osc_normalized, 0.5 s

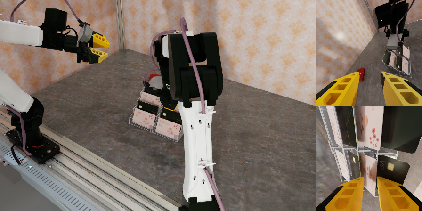R 350 -15 96, 28 2 -96, 96 8 28, 24. L 307 245 242, 61 -76 -20, -74 -47 -48, 39. Camera -310 -408 617, 68 47 -57, 58 -82 0

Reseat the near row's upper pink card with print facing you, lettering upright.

[0.000, 0.000, 0.000, 0.000, 0.000, 0.000, 0.49, 0.000, 0.000, 0.000, 0.000, 0.000, 0.000, 0.15]
